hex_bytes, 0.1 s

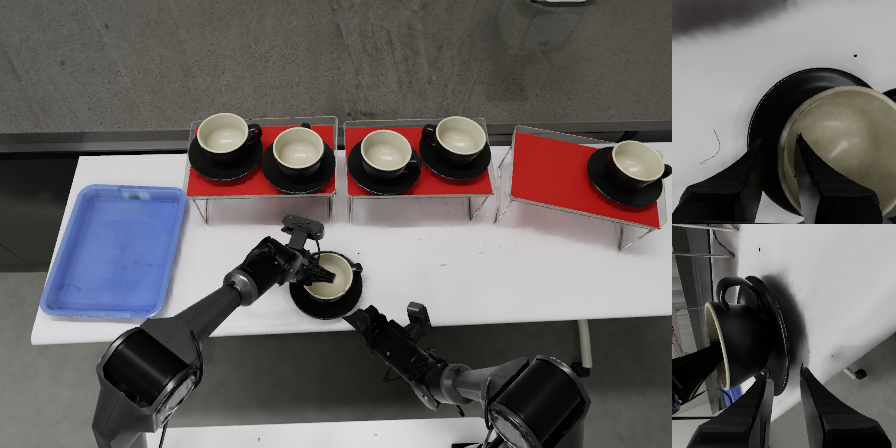R 77 889 272, -53 53 66, 33 85 -41, 21. L -39 864 368, 17 93 32, 95 -7 -31, 22. Camera 936, 3 88 48, 100 -3 0

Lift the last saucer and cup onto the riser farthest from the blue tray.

800800800800800800C728048017EC800800800C7B
